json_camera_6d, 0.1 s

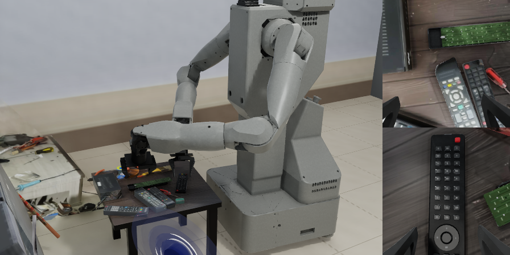R -41 210 1992, 3 98 -19, -100 4 4, 69. L -215 184 1786, -11 70 71, 96 -10 25, 89. Camera 907, 0 -94 -34
{"right": {"position": [-0.041, 0.210, 1.992], "rotation": [-0.050, -0.191, -0.980, -0.998, 0.035, 0.044], "gripper": 0.069}, "left": {"position": [-0.215, 0.184, 1.786], "rotation": [-0.246, -0.708, 0.662, 0.963, -0.099, 0.253], "gripper": 0.089}}

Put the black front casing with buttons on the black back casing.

{"right": {"position": [-0.039, 0.224, 1.991], "rotation": [-0.049, -0.194, -0.980, -0.998, 0.043, 0.042], "gripper": 0.070}, "left": {"position": [-0.215, 0.184, 1.786], "rotation": [-0.246, -0.709, 0.661, 0.963, -0.098, 0.252], "gripper": 0.090}}
